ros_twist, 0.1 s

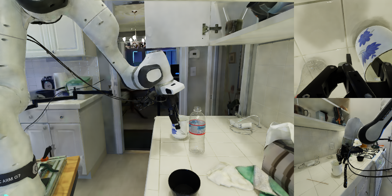R 612 110 84, 30 -1 -95, 42 90 12, 39. Camera 322 -535 371, 22 95 -22, 97 -23 -4

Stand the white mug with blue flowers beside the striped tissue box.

twist: {linear: {x: 0.000, y: 0.000, z: 0.000}, angular: {x: 0.02, y: 0.00, z: 0.00}}
gripper: {position: 0.000}
